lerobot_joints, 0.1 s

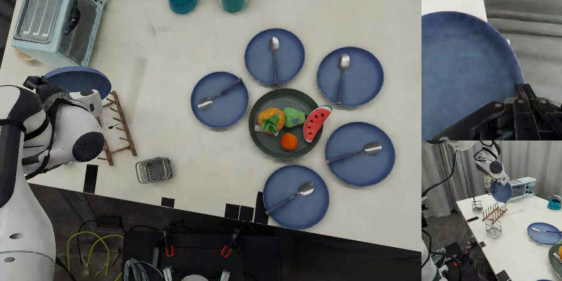R joints 10 16 17 -107 110 160 -39, 683 357 320, 60 70 -39, 20 34 92, 4. Camera 421 -205 926, 13 15 -98, -2 -99 -15
{"j1.pos": 10.4, "j2.pos": 15.9, "j3.pos": 17.2, "j4.pos": -107.2, "j5.pos": 110.3, "j6.pos": 160.2, "j7.pos": -39.4, "grip.pos": 5}

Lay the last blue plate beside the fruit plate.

{"j1.pos": 8.2, "j2.pos": 12.4, "j3.pos": 16.3, "j4.pos": -108.0, "j5.pos": 89.2, "j6.pos": 157.6, "j7.pos": -17.3, "grip.pos": 0}
